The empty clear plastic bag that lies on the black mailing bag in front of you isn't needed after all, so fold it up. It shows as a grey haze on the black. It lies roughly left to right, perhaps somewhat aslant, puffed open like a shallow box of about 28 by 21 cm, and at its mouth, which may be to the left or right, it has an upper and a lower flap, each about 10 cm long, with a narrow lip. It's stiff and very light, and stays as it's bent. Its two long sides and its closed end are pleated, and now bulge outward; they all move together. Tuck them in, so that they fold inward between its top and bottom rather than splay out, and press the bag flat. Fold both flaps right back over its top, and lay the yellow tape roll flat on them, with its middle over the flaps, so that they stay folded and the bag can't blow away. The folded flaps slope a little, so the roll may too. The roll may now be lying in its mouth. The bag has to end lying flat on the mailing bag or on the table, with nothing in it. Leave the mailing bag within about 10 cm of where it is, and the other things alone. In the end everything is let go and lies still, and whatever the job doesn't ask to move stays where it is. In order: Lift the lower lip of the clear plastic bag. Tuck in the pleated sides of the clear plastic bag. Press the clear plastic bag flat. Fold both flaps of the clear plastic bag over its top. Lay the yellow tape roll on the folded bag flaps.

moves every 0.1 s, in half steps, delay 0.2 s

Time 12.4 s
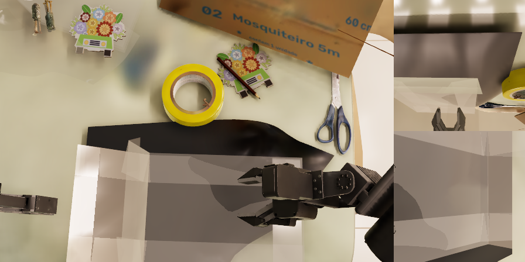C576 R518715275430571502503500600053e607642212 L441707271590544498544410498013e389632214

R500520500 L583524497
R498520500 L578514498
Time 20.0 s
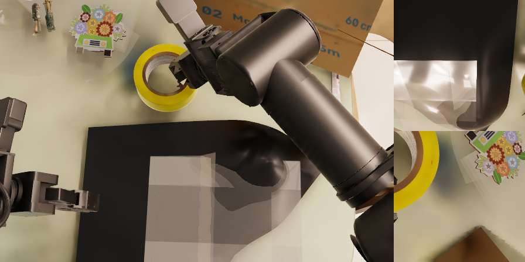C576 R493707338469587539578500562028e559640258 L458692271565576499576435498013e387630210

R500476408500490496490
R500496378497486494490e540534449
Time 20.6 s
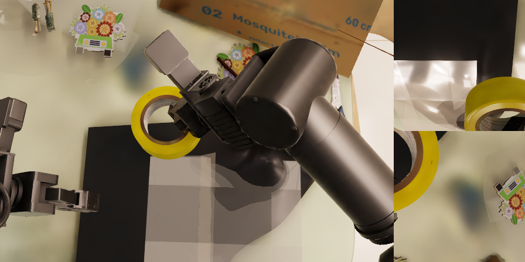C576 R494700307472589535569494572028e567648245 L458692271565576499576435498013e387630210

R505506386499486494490
R503518414498490496490
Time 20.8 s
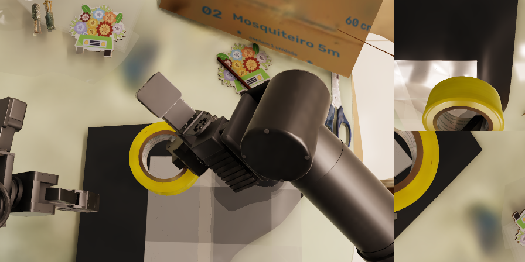C576 R493700293472590533565493576028e570651240 L458692271565576499576435498013e387630210

R499532438496494496490
R499548464e539488511
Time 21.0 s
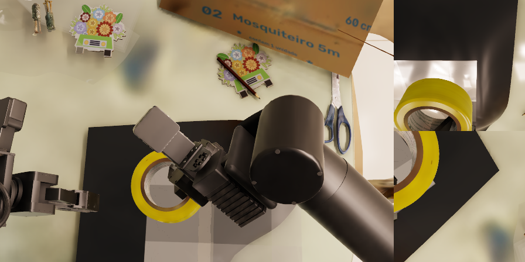C576 R493701284472591531562492578028e573652236 L458692271565576499576435498013e387630210

R498558478e546480526
R512552495
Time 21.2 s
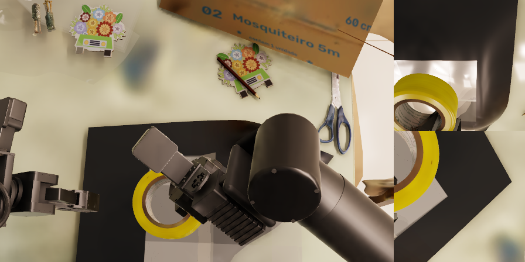C576 R492705279471591530562494578028e576651236 L458692271565576499576435498013e387630210

R504532496
R500514498
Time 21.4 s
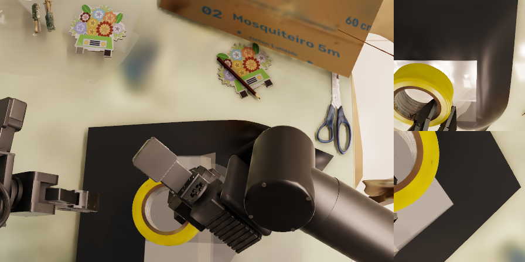C576 R493711279473591530561492579028e578650238 L458692271565576499576435498013e387630210

R502506500e509494509
Re507494509
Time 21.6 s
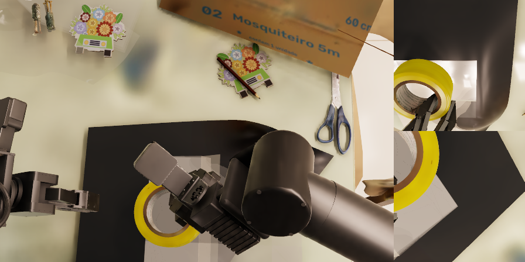C576 R493713279473591530561492579028e579650238 L458692271565576499576435498013e387630210

hold
hold
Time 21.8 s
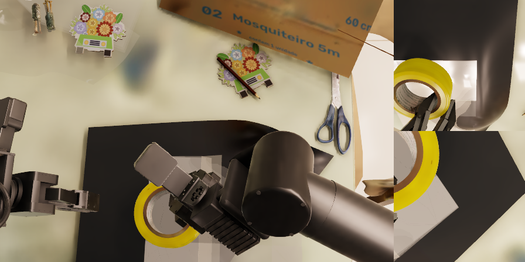C576 R493713279473591530561492579028e580649239 L458692271565576499576435498013e387630210

hold
R500500500502500502523
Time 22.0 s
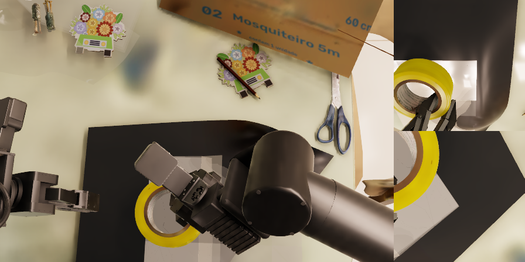C576 R493713279473591530561492579028e580649239 L458692271565576499576435498013e387630210

R502500500502500502523
R504484496500498500520
